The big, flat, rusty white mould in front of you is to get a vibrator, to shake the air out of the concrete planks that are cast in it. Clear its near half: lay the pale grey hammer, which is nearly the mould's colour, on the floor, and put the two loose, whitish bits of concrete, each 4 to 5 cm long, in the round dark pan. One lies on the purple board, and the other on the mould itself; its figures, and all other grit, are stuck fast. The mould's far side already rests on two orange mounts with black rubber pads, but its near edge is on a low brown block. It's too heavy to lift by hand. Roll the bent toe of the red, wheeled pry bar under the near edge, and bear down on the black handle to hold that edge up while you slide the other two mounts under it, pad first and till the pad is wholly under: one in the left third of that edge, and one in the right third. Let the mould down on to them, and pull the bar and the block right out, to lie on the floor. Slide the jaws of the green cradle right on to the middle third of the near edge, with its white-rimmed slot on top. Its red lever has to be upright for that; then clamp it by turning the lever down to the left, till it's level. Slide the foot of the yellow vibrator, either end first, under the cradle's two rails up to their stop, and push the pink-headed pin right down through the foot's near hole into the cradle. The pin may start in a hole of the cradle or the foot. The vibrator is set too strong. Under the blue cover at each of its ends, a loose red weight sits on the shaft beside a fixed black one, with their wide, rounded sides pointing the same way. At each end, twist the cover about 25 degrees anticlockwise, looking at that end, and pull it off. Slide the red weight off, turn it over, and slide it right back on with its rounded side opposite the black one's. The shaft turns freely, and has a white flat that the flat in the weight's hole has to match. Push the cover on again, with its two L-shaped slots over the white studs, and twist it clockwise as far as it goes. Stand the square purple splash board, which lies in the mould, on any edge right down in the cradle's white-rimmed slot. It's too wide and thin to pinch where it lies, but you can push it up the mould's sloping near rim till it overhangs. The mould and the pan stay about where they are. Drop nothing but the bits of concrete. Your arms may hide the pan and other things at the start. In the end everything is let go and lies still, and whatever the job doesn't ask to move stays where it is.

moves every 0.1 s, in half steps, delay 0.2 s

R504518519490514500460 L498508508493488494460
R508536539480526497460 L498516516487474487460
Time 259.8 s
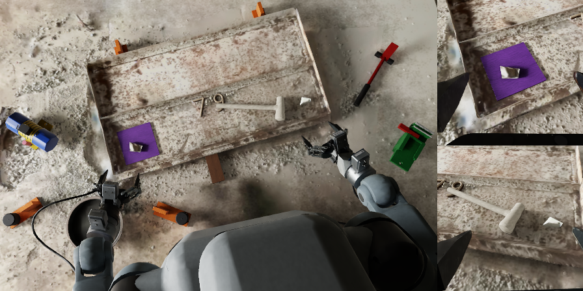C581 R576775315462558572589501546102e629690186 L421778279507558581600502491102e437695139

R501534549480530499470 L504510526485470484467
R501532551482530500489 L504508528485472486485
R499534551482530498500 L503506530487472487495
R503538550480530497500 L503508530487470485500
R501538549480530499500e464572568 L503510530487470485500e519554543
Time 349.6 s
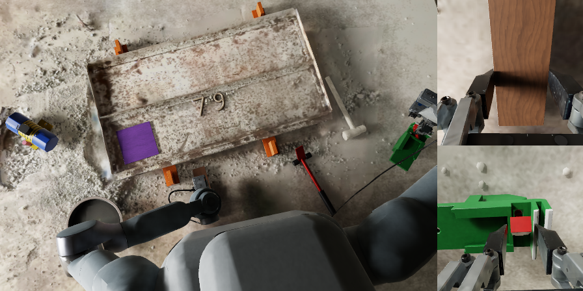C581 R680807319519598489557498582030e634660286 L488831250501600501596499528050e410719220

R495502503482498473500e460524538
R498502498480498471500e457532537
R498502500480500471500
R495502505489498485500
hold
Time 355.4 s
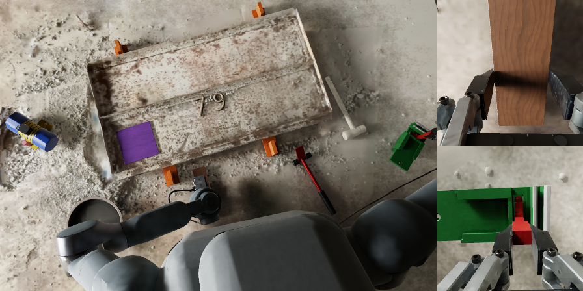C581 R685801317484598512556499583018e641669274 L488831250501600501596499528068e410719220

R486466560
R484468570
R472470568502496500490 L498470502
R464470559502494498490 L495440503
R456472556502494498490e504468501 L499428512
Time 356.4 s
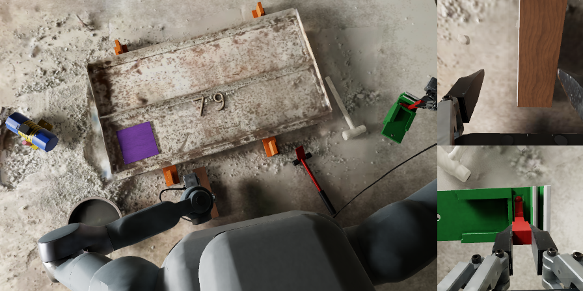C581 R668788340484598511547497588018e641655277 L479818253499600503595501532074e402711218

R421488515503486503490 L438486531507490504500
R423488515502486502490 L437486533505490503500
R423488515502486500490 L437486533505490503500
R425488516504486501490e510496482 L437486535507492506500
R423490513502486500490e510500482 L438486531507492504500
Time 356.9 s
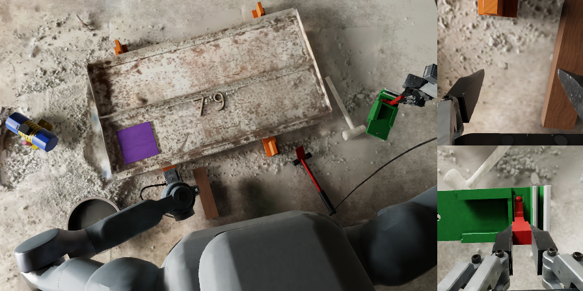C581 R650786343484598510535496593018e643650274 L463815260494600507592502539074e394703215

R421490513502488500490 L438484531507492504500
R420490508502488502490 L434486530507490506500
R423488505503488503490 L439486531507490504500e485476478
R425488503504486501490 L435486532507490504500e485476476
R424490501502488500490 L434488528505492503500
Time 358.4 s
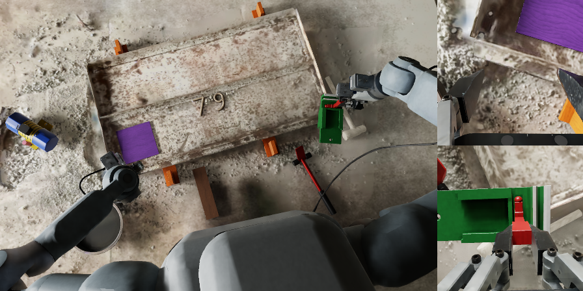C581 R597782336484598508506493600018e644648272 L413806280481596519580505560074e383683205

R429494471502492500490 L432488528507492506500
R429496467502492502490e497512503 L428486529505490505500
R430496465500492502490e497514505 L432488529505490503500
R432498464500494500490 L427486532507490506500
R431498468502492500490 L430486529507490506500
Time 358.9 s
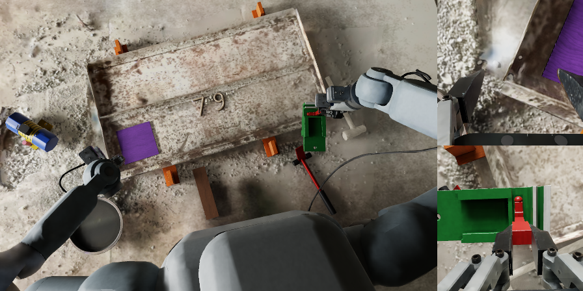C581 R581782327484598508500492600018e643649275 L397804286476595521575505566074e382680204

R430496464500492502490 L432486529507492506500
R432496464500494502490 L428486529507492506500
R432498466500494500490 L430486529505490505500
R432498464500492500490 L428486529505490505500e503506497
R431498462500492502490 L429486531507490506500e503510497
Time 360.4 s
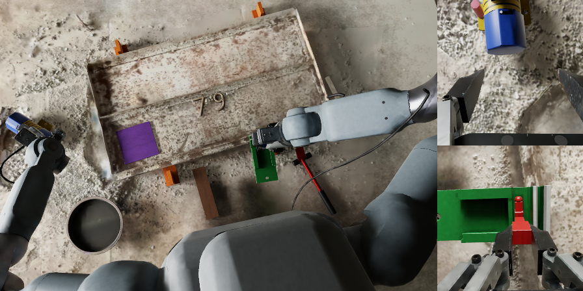C581 R532782300484598506483491598018e615650304 L347795305459587527558502581074e382681207

R436498465500492500490e410490545 L464494514503494503500
R435498469502492500490 L469494511503494503500
R438498467502492500490 L474494515
R435500462500494500490e411502529 L467492517504496501500
R434504464500494500490e406502526 L461490518505494503500
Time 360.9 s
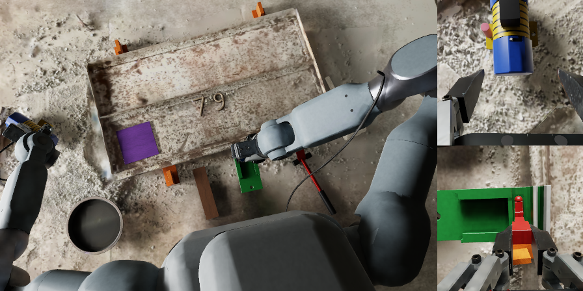C581 R517782291484599506477490597018e595650314 L339794308456586527555501584074e383684209

R437504471502492502490 L460490515503494503500
R449528482 L468492515503496503500
R463548483500498500490e426528508 L472492514
R474552488e425516505 L479494512504496501500
R486528499 L486494507
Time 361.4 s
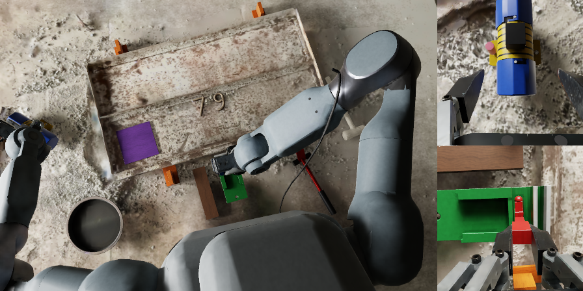C581 R504787283484599505473491596018e577654319 L330793311454584528552500585074e384686212

R497526505 L490496506
R495530503e461500499 L494496507
R496530501e455498500 L496496507
R498522508 L497496505
R498518510 L497498505
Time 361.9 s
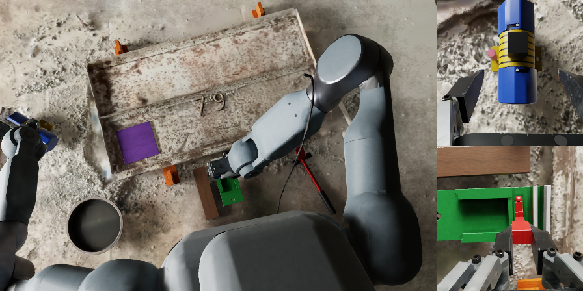C581 R502795281484599505472491596018e566656319 L328792312453584528551500586074e384686213

R496516501 L497498505
R494514499 L497498505
R495514503e484504498 L497496505
R495514503e484504498 L497496503
R497510503 L497498505
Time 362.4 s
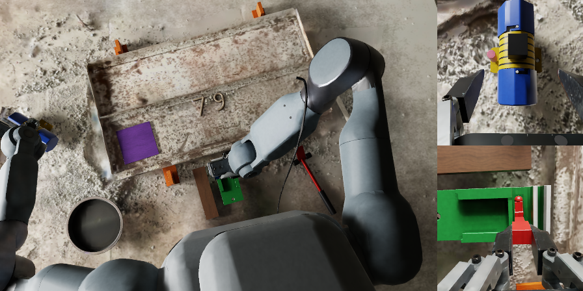C581 R502799282484599505473491596018e563658319 L328792312453584528551500586074e384686213

R495506503 L497498503
R494502501 L499498504
R494500501 L501498504
R494500501 L501498504
R494500501 L499498504
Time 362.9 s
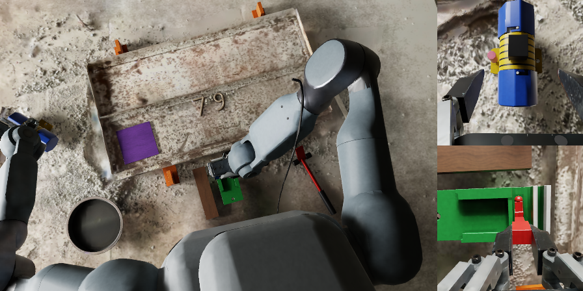C581 R502801283484599506473490596018e561658319 L327792312453584528551499586074e385687214

R496500501 L499498504
R496500501 L499498504
R496500501
R496500501
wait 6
R497502514502498500490 L490516506500500502491
R493504529502498502490 L479532512500500502491
R493504537 L475544509498500500493
R496502542504500501490 L468542505
R498502534 L466542505
R498500526e510498500 L468542505
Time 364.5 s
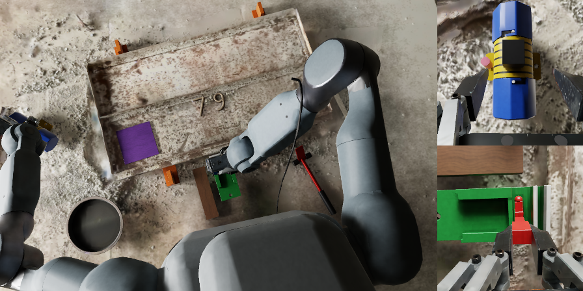C581 R500802288482598506471489595018e561658319 L323799316453584529552499586066e387691220

R499500522e512500501 L473534500
R499500520 L478524499
R501500515 L484518498
R498498516 L488516499
R498498518 L490516500
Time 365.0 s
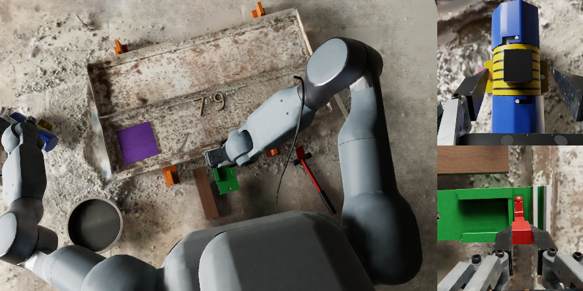C581 R499802292482598506471489595018e562657319 L318807318453584529551499586065e392696229

R497498520 L490514500
R498498518 L492512500
R496498518 L492508498
R496498518 L494506499
R496498518 L497504497
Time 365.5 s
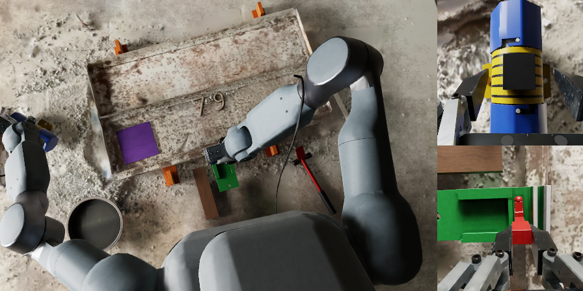C581 R499802295483598506472489595018e562656319 L317810319453584528551500586065e394697233

R494496525500500500490 L498502498
R493496531498500500490
R489496539498500500490
R488498544e508498500
R486498552504502501490e510500500
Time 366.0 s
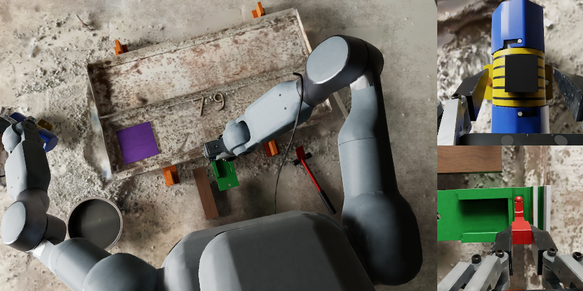C581 R498801296484599501471495595018e561655319 L316811319453584528551500586065e395698234

R484498560503504503490
R484500568505502503490
R481500576508502502490
R479500583510502502490
R478502587514504503490
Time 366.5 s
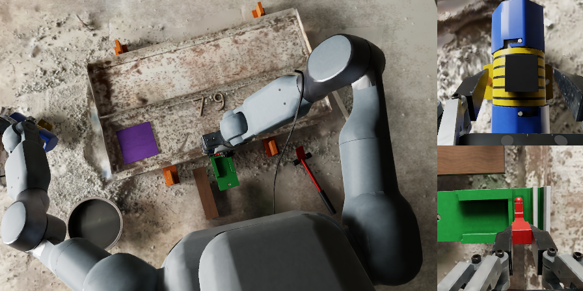C581 R498801297486599494470502595018e562654319 L316811319453584528551500586065e395698234

R479502592516504504490e506506499
R479504590516504504490e508508500
R481504590517504506490
R500500500500500500490
R500500500500500500490
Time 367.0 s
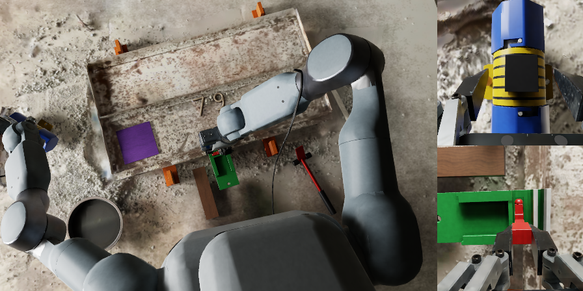C581 R495801300485599493469502595018e562654319 L316811319453584528551500586065e395698234

R504502472494498501490
R511500453492498498490
R511500461494500499490
R508500494
R507500497
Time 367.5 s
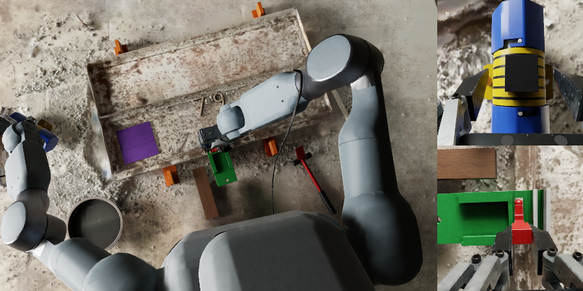C581 R495801300484599494469501595018e561655319 L316811319453584528551500586065e395698234

R504500499
R504500499
R508500494502502498490 L500500500500500500460
R509502490506502499490 L500500500500500500460
R510502484506502501490 L500500500500500500460
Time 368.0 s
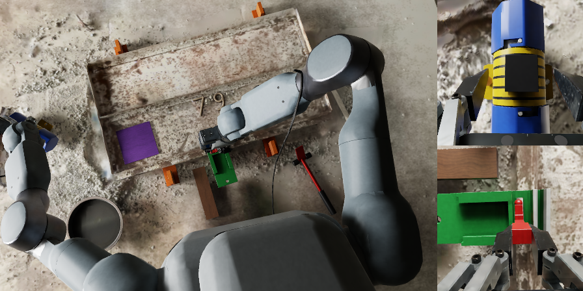C581 R495801300484599496470499595018e562655319 L316811319453584528551500586054e395698234

R510502482506504501490 L500500500500500500464
R511500480504504499490 L500500500500500500470
R512500476504502499490 L500500500500500500470
R511500478504500501490 L500500500500500500470
R511500478502500500490
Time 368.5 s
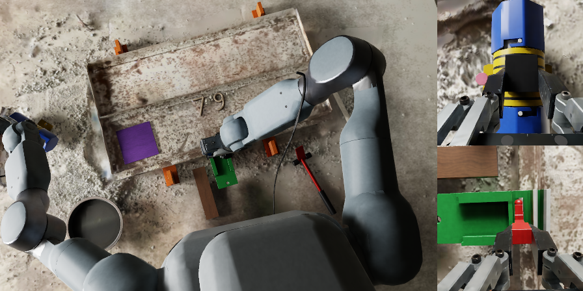C581 R496801296483599503471493596018e564657319 L316811319453584528551500586030e395698234

R510500482502500500490
R509502488
R511502488502502498490e492496500
R511500488e490496500
R507498487
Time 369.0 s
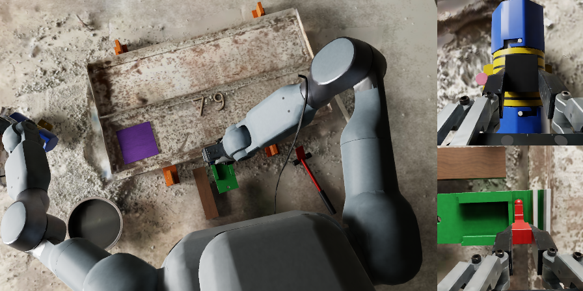C581 R498801293482598505472490596018e564658319 L316811319453584528551500586030e395698234

R504498493502500500490
R505500495
R506500491
R505500495
R506500499
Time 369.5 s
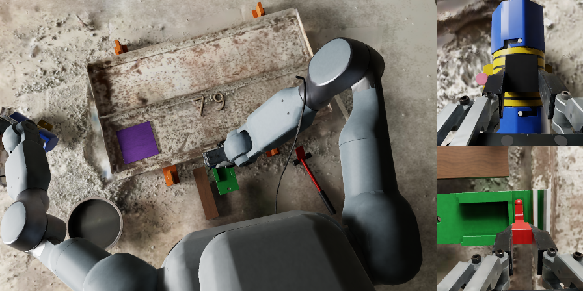C581 R498801291482598506472489595018e563658319 L316811319453584528551500586030e395698234

R506500499
R504500499
R506502501
R506502501
R506500501
R504500501
R504500501
R504500501
R504500501
R504500501
R503502507
R501502515502500500490
R499502520
R497500520
R497498520
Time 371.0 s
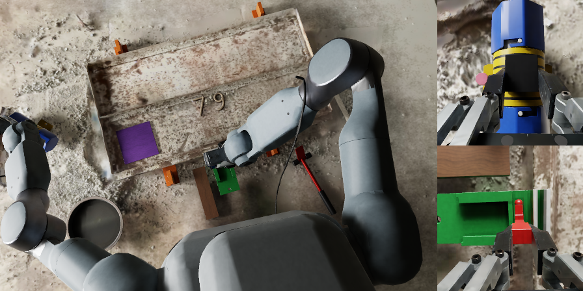C581 R498801292482598506472489595018e563658319 L316811319453584528551500586030e395698234

R496498518
R496498518
R496498518
R493498521
R493498523498500500490
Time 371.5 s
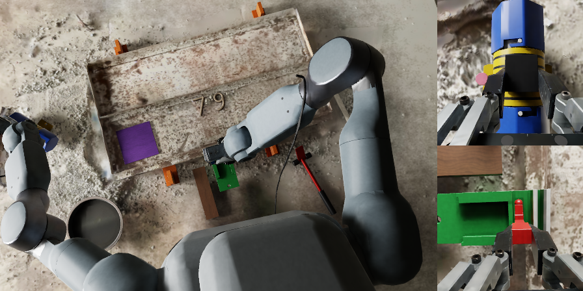C581 R498801295482598506472489595018e563657319 L316811319453584528551500586030e395698234

R492496525496500499490
R492496527498500500490
R489496528498500500490
R489496528496498499490
R489496532
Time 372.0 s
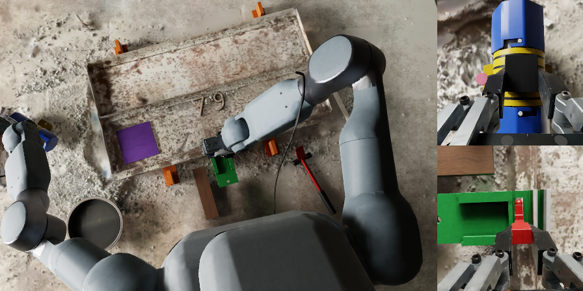C581 R497801299484599503472493596018e562655319 L316811319453584528551500586030e395698234

R490498535498500500490
R491498531
R490498535
R490498533e504504501
R492498527e506506499
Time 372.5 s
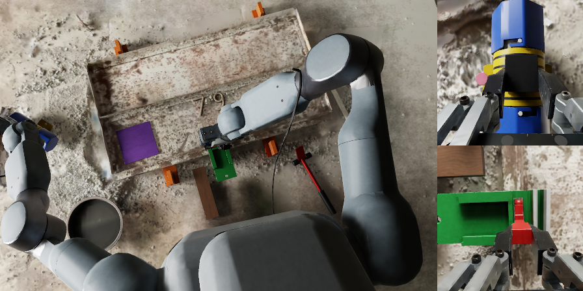C581 R494800306484599500472496596018e561654319 L316811319453584528551500586030e395698234

R493500521498502500490
R497500514
R494500515
R493498513
R492498517
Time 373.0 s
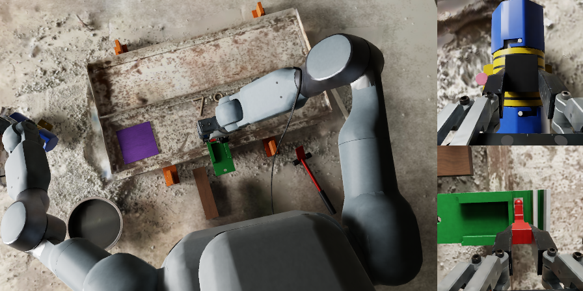C581 R494800310485599499472497596018e561654319 L316811319453584528551500586030e395698234

R493498515
R493498511e506506499
R494498507e508506500
R497500503
R499500504
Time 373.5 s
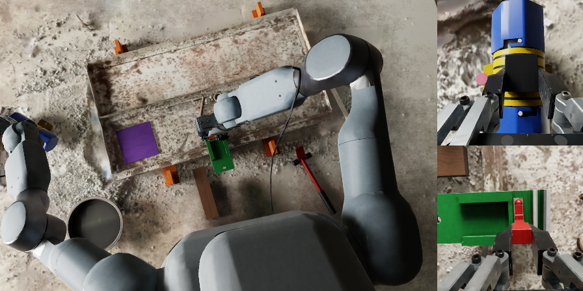C581 R493800312485599499472497596018e561654319 L316811319453584528551500586030e395698234

R501500504
R501500504
R501500504
R499498504
R499498504
R499498504
R499500504
R499500504
R499498504
R499498504502500500523
R499500504502500500523
R500500502500500500519
R502502498498500500505
hold
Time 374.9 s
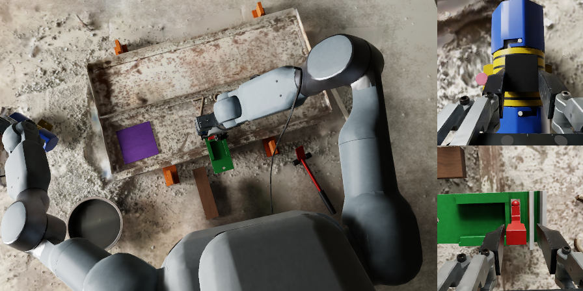C581 R492800312484599500472496596039e562655319 L316811319453584528551500586030e395698234

hold
hold
R526492502
R552484508
R547484490499500504500
R525488463496500509500
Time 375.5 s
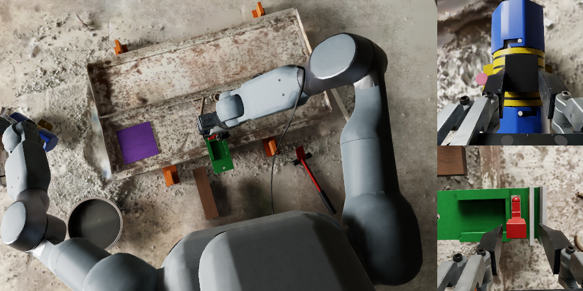C581 R497799314484599500472496596040e565654319 L316811319453584528551500586030e395698234

R500494457496500507500
R482496471
R468498476
R466500480498500502500
R465504484
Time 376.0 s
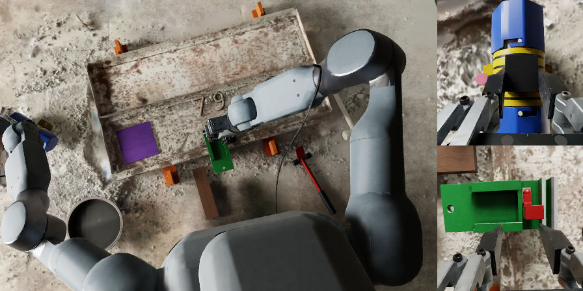C581 R496796308479598499473495596040e570652319 L316811319453584528551500586030e395698234

R466506486497500503500
R464510486
R468514487
R468518487500500502500
R470522489e488534497
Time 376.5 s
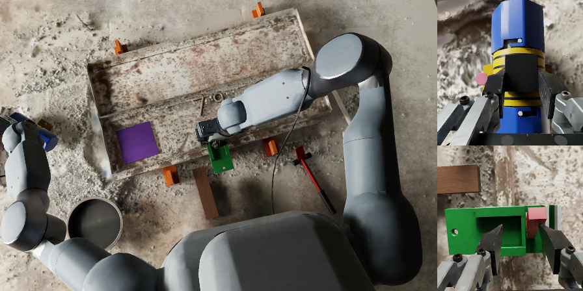C581 R488798305477597497473496596040e565656319 L316811319453584528551500586030e395698234

R472526489499500504500e491538496
R474526488
R481528492
R483524492498498502500
R487520493e501530494
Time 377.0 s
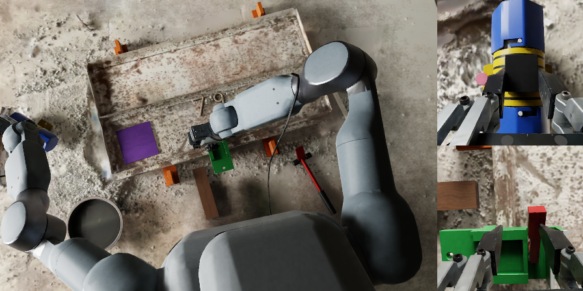C581 R481804304475597497473496596040e562663318 L316811319453584528551500586030e395698234

R495514497e507524495
R497512495
R498514498
R497516495500500502500
R495516493
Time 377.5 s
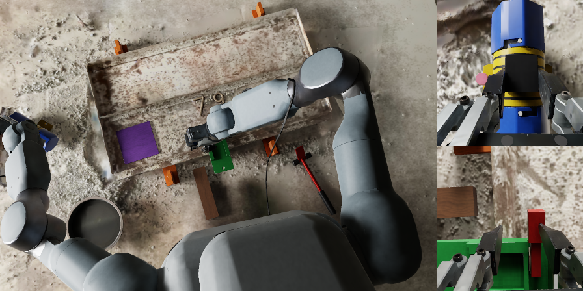C581 R479807304474597496473496596040e561668317 L316811319453584528551500586030e395698234

R497516493
R497512495
R499506496e507514497
R501502496e509512498
R503502495
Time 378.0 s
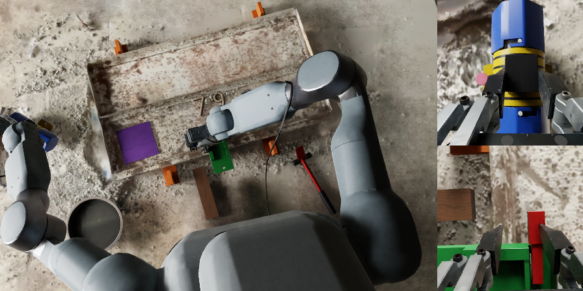C581 R478810303473596496472496596040e561670317 L316811319453584528551500586030e395698234

R501502494
R501502494
R501502494
R503502495
R503502495
R501502494
R501502494
R501502494
R501502496
R503502497
R511474498500500500540 L502456500
R516448500500500500540 L504414501
R521434505498500502540 L522390511503512503490
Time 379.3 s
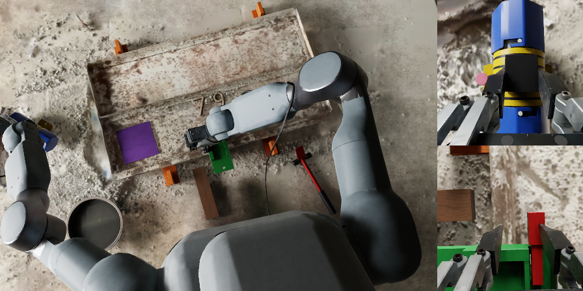C581 R479808302473596496472496596052e564669317 L318810317454585526551501586030e393696231

R526434504497500503525 L548394521508522502490
R534448504497500505513 L578438520504528499490
R534460502494500507500 L582464519504530501490
R535468500494500507500 L573474513504526501490
R536470504494500507500 L564472508503524503490
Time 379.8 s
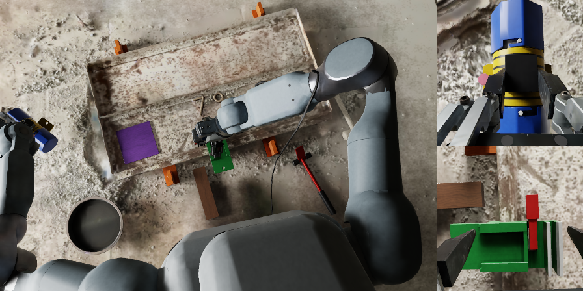C581 R487794304470595493473498596095e574659318 L330793317459584534565500576030e384685215

R536470502492500506500 L563470510503526503490
R537472507495502505500 L565474513504524501490
R538472505494502507500 L567476511504524501490e494484472
R538474503494500509500 L567474511505526503490e496484472
R540476505494500507500 L565470513506524501490
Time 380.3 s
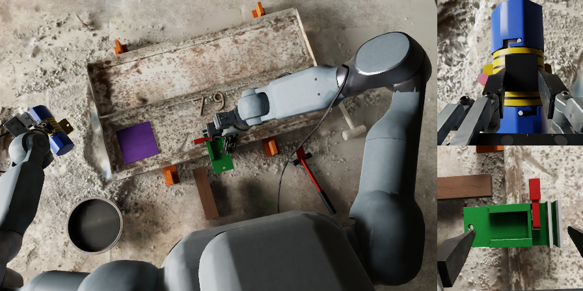C581 R496787305464593488474502597095e587653317 L348791317467585542580501560030e381679207

R540478505494500507500 L564468515504524501490
R542478505494500507500 L565470513504524501490
R544482506494502507500 L565474511504524501490
R542484505494502509500 L568474509504526501490
R544486506492502508500 L569472512506526501490
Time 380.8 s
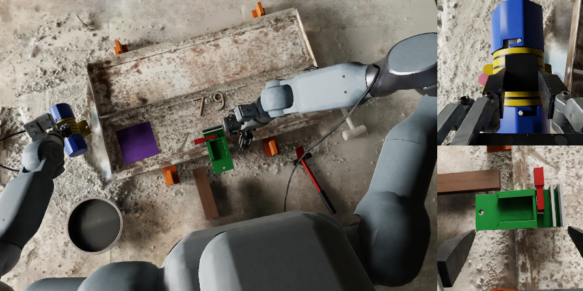C581 R506782306458589483474505596095e599648313 L366788316478584549591501540030e380675203

R545488508492502506500 L567474511504524501490
R546490513494502507500 L569474512504524501490
R547490511494500507500e549504472 L571472512504524501490
R546492513494502507500e547508472 L567472511504524501490
R535494510494502507500 L570476510504526499490
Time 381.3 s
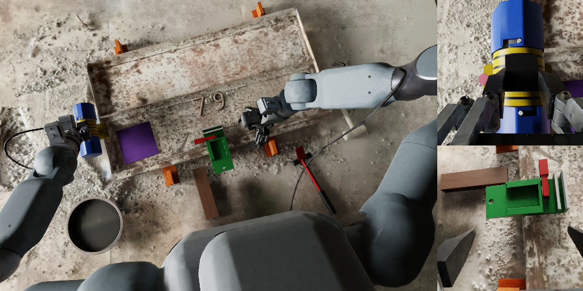C581 R518778307452585477473511596095e610647308 L384785316489584553598501519030e380672201

R529496507495500505500 L570474508506526499490
R527498506497502505500 L568474507506524501490
R527498506497502503500 L569476503504522501490
R524500501497500503500 L574478500504524499490
R519498504497500503500 L572478500504524499490
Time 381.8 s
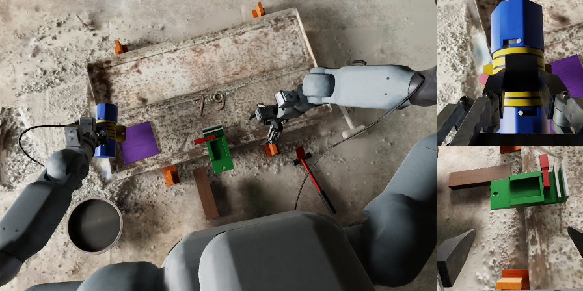C581 R526777308447581474474513596095e618647303 L402783314500584554600502497030e379670200

R523498505497502503500 L570478498504524501490
R525498506497502505500 L571480496504524501490
R528498504495502503500 L571480496504524499490
R524500503496502501500 L571480494504524499490
R518498504497500503500e515510487 L572482490504522499490
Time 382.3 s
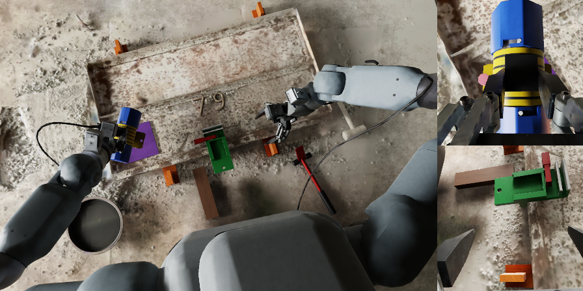C581 R531776309444578472474515595095e621648300 L419782309512584552597502475030e379669200

R516498504e515510487 L572482490504522499490
R511500505 L573484486504524499490
R505498503500500502500 L576486482505524497490
R506498501 L574486482505522497490
R504500501 L576486482503522497490
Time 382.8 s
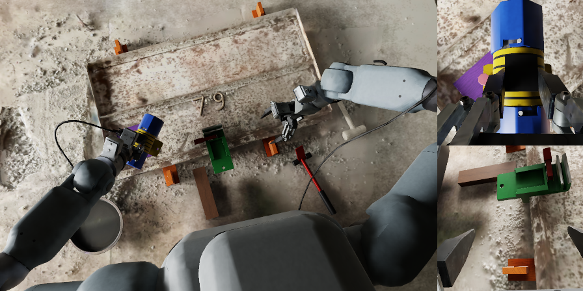C581 R534776309443577471473516595095e624649298 L436781303522584549590502456030e379670200

L578486483502522498490e504518499
L575486484504522499490e504520501
L575484484505522497490
L576484482505522497490
L576486481503522497490
